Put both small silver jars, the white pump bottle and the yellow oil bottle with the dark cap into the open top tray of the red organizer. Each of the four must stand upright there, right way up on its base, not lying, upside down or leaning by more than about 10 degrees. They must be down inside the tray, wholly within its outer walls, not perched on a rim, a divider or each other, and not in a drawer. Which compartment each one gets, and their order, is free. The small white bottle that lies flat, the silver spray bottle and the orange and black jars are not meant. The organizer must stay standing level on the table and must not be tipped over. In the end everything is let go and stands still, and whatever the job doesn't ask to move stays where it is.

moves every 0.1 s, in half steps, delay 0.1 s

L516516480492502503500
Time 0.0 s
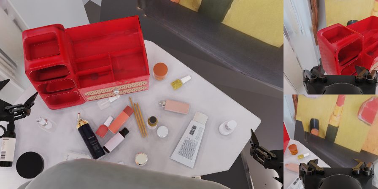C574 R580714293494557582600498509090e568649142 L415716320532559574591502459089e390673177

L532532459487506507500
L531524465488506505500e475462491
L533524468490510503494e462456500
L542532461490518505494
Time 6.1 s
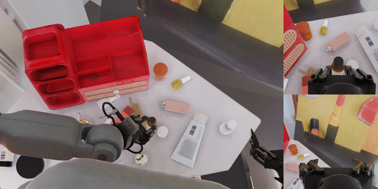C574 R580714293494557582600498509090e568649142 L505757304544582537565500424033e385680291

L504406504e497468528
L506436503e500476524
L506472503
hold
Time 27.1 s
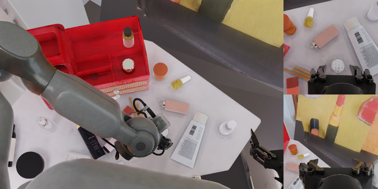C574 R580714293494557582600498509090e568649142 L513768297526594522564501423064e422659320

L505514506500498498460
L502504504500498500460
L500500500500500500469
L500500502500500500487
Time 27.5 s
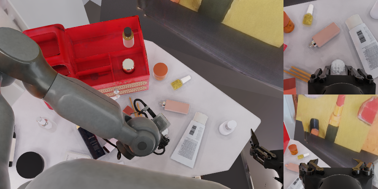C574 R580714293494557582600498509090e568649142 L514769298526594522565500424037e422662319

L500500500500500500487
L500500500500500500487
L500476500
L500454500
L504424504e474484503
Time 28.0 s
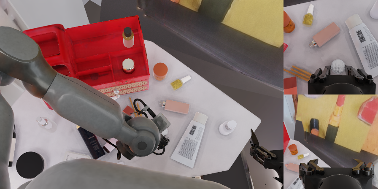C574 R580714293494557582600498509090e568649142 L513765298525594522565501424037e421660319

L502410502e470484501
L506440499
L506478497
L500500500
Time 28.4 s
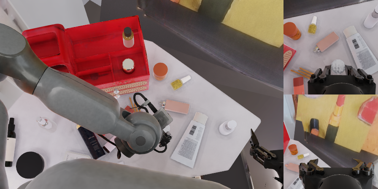C574 R580714293494557582600498509090e568649142 L514754298526594522565500424037e417657320

hold
L484470516500496500490
L469442529500494500490
L463412548502484498490
L457404551502476498490
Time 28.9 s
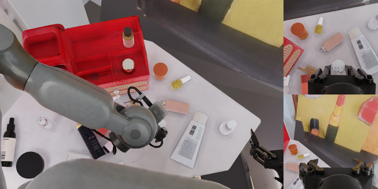C574 R580714293494557582600498509090e568649142 L508745303524594523569500428037e410652320

L456400557502470498490
L454404559502466498490
L456414561502462498490
L456424561502460500490
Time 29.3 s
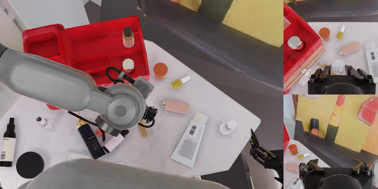C574 R580714293494557582600498509090e568649142 L496725315516594529587500450037e399640319

L456438563502460500490e469442495
L457446567502460498490e471438493
L457458569502464500490
L459468567502466500490
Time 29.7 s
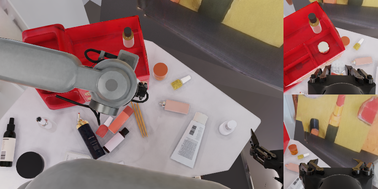C574 R580714293494557582600498509090e568649142 L489717326509594532596500472037e394632318

L469478551502474500490
L467484554502474500490e485468493
L464488558502472500490e487466493
L462488564502472500490
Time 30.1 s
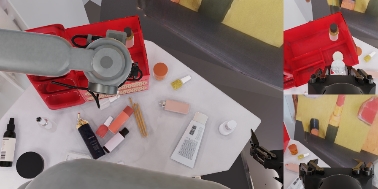C574 R580714293494557582600498509090e568649142 L482713336503594534600500491037e390628316

L464498560500474500490
L462504564500474500490
L459506569500474500490
L472504545500482500490
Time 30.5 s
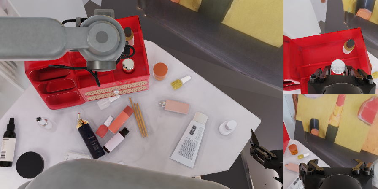C574 R580714293494557582600498509090e568649142 L474714348497594533600501509037e388627315

L476514543502488500490
L473526551500488500490
L467530554500488500490
L479548532500492500490
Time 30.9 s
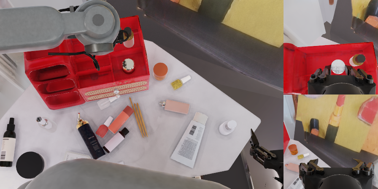C574 R580714293494557582600498509090e568649142 L470717358494594534599500517037e387629314

L493566509
L498552496
L500538498
L502534504
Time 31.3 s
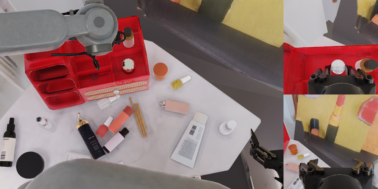C574 R580714293494557582600498509090e568649142 L469727359494594534598500518037e388633314

L500536498
L500526498
L500510502500500500515
L500504500500500500515
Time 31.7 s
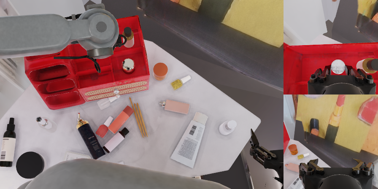C574 R580714293494557582600498509090e568649142 L468732359493594533598500518038e388634315

L502500502500500500513
hold
hold
hold
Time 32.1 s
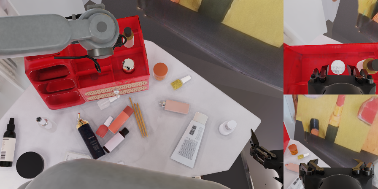C574 R580714293494557582600498509090e568649142 L468732359493594533598500518051e388634315

hold
L501482494
L503464486
L506438481
L506426477
L505450487
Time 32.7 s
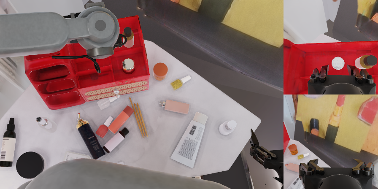C574 R580714293494557582600498509090e568649142 L469722355493594533598501518051e388631314

L502482496
L496500498
hold
hold
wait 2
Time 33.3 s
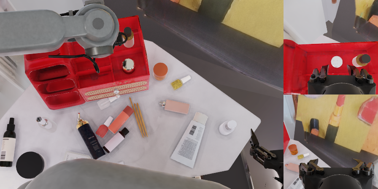C574 R580714293494557582600498509090e568649142 L470720355494594533598500518051e386629313

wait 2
L482476502504504500500
L464452506506508501500
L447432511514516503500
L441424512522524502500
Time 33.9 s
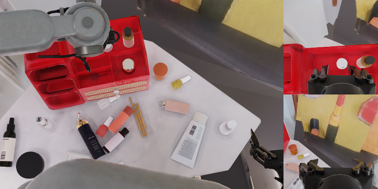C574 R580714293494557582600498509090e568649142 L462712356494592538599501512051e378627307

L435432509522528500500
L434444505520530498500
L434456505518530498500
L436464503516528498500
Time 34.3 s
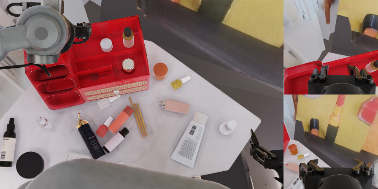C574 R580714293494557582600498509090e568649142 L449700359504585552600500491051e362624291

L456478501510518499500
L454482505510516497500
L447480510514524497500
L444484508510516497500
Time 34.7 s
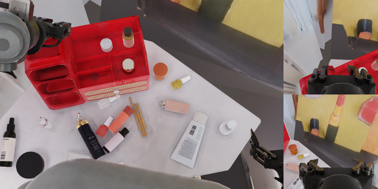C574 R580714293494557582600498509090e568649142 L438696360515580558597500475051e352627273

L448486505510514497500
L447482511514518495500
L439484512512514495500
L461490508506508497500
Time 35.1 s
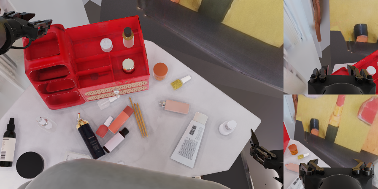C574 R580714293494557582600498509090e568649142 L428693361524575562593500464051e346630256

L469492507504504500500
L471494507504504500500
L467494507502504500500
L474494505
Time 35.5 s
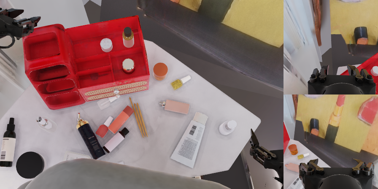C574 R580714293494557582600498509090e568649142 L422691362527572564592500461051e345630248

L478496504502502500500
L483496506
L484498504
L486496505502502500500
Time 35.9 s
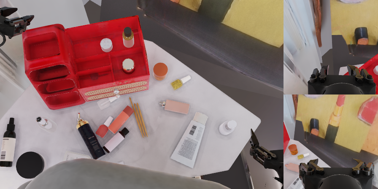C574 R580714293494557582600498509090e568649142 L419691363528572564592500460051e345629246

L486496503
L484496504
L490498503
L494498503
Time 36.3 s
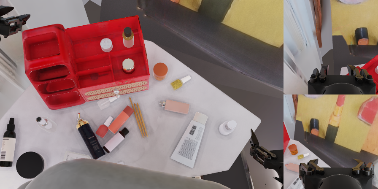C574 R580714293494557582600498509090e568649142 L417690363529571564591500459051e345629244

hold
hold
R500502500500498500500e506498501
R498512502498490498500e525492509
R498524504495480494500e552484519
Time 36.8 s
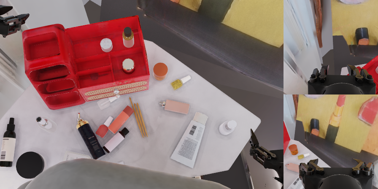C574 R579714293492557582599498512090e572648143 L416690364529571564591500459051e345628244

R501534506493472493500e578476532
R499544506491462491500e597468548
R499552506489454489500e611462565
R499556506489448487500e619458582
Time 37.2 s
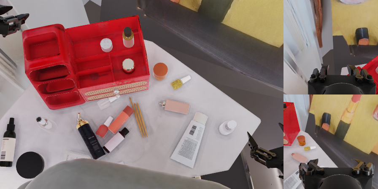C574 R578722294475562575593494536090e587643152 L416690364529571564591500459051e345628244

R497556508486444485500e621456600
R497558508484440486500e617458619
R493554511485438488500e608462634
R495552513485438488500e593466643
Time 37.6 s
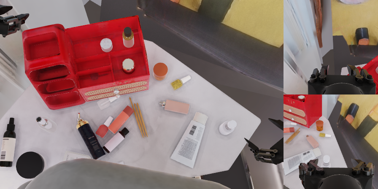C574 R577732295454570554571492570090e608635172 L416690364529571564591500459051e345628244

R493548513487440487500e577472647
R493542515487442489500e561478645
R491538513487446489500e544484638
R494530517489454491500e531490625
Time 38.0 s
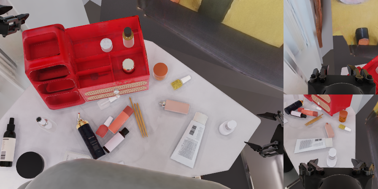C574 R576741297443578527538496592090e621631197 L416690364529571564591500459051e345628244

R491524513489462493500e519494605
R493522507491470495500e510500579
R495514507496482496500e505500550
R499506506500492498500e502498524
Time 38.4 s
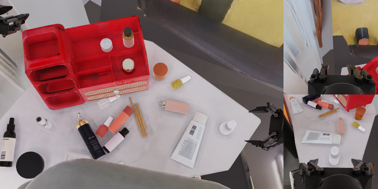C574 R574744298442581511518500598090e624630213 L416690364529571564591500459051e345628244

hold
hold
hold
hold
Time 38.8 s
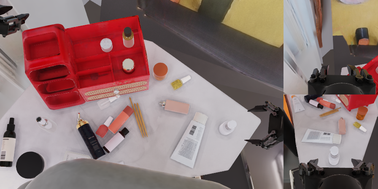C574 R574744298442581510517500599090e624630216 L416690364529571564591500459051e345628244

hold
R488522503500500500476
R478544504498500500476
R466562500496500500483
R462568500498500500495
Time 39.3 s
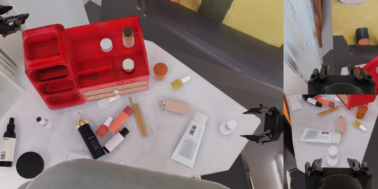C574 R571751301443581511518499598067e624630221 L416690364529571564591500459051e345628244

R469552495
R475542493
R478540498
R479534496
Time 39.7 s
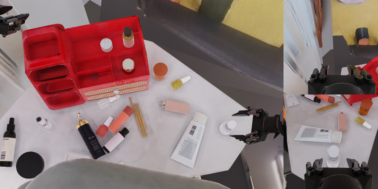C574 R566760301443581511518499598067e624632229 L416690364529571564591500459051e345628244

R483526496
R492512499498498500460
R496504498498498500460
R498500500500500500468
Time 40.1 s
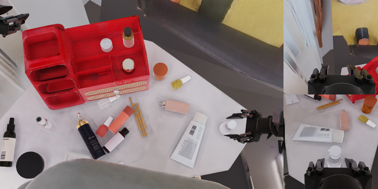C574 R564764301443581510517500599038e623633233 L416690364529571564591500459051e345628244

R498500500500502500487
R498500498500500500487
R500500496498500500487
R500476498
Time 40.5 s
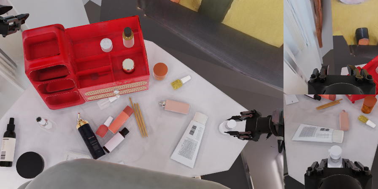C574 R564764300443581510517500599038e624633232 L416690364529571564591500459051e345628244

R500454500
R499424506
R501408508
R501436512
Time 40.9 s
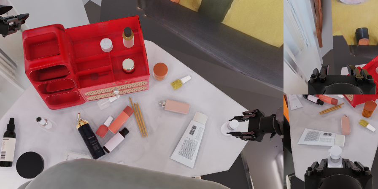C574 R564752299443582508516502599038e624631226 L416690364529571564591500459051e345628244

R501474512
R500496502
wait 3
R473482509
R443464516
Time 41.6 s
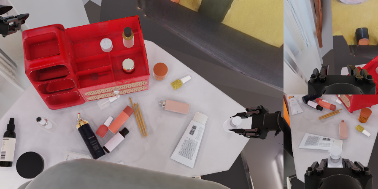C574 R562747301443582509518501598038e624630222 L416690364529571564591500459051e345628244

R412444525502504502490
R398438529504506502490
R406442524504504504490
R419452518502502502490
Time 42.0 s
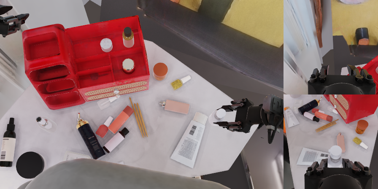C574 R546738305443581513522500598038e624629224 L416690364529571564591500459051e345628244

R432460519500504500490
R449470513
R451472513502502502490
R444470518500508502490
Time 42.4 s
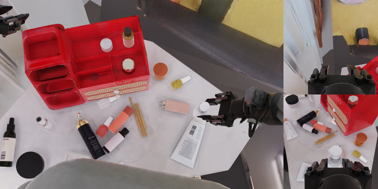C574 R537732308444582515526500597038e624628228 L416690364529571564591500459051e345628244

R427460518500506502490
R451472511
R451474513502502500490
R444472522502508500490
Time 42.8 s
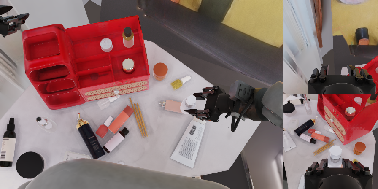C574 R527727312445582518531500595038e623628234 L416690364529571564591500459051e345628244

R426462520502506502490
R449474511
R449478513500502500490
R444476522500508500490
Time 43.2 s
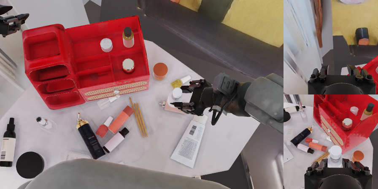C574 R517722315446582521537500593038e622626242 L416690364529571564591500459051e345628244

R426468524500506502490e478474575
R449480511e482470558
R451482517502504498490
R444478526502510498490
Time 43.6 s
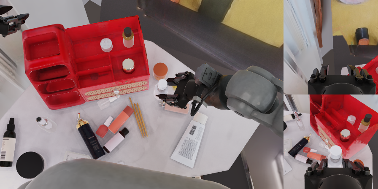C574 R507717320447581525543500590038e618623253 L416690364529571564591500459051e345628244

R426472526502506500490
R447482515e466460562
R450486519500504500490e458450565
R451486533500508498490
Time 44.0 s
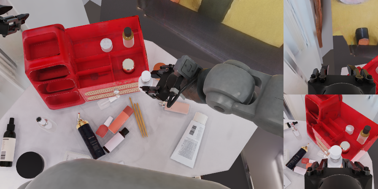C574 R496713324448581527548501588038e612619264 L416690364529571564591500459051e345628244

R433480537502508500490
R450486525e453462555
R450492523500504500490e444452558
R450494537500508496490
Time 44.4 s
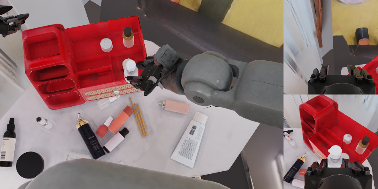C574 R486710330450581530553501585038e603614276 L416690364529571564591500459051e345628244

R436490545502508498490
R451492529
R453498529500504500490e442466542
R448500540500508500490e428462548
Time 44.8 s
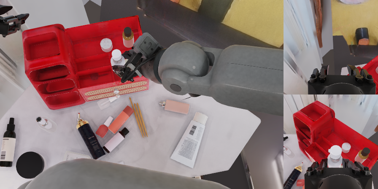C574 R477709337451581533557502582038e593609286 L416690364529571564591500459051e345628244

R441498550504506498490
R457500533
R455502533500504500490
R448506542500508500490e433490537
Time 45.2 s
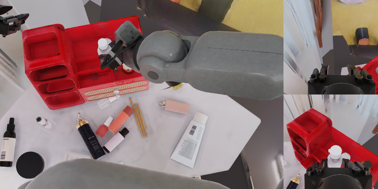C574 R468709344453581535561500579038e581606293 L416690364529571564591500459051e345628244

R439508551502508500490e424492540
R459506532
R461516534
R454526541
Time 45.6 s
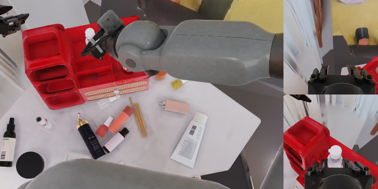C574 R460710352455581538564499577038e571606298 L416690364529571564591500459051e345628244

R461522532
R479540510
R492562501
R500552498
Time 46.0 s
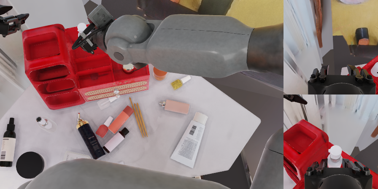C574 R455718357455580538564499577038e566611302 L416690364529571564591500459051e345628244

R500538496e501538506
R496532502e503542506
R498534500
R500524502
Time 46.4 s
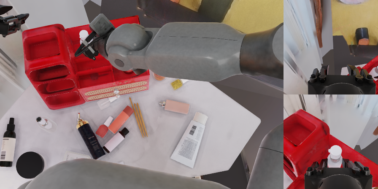C574 R455725356455581537563500578038e565618303 L416690364529571564591500459051e345628244

R500510504500502500516
R500506502500502500516
R498502502500502500513
hold
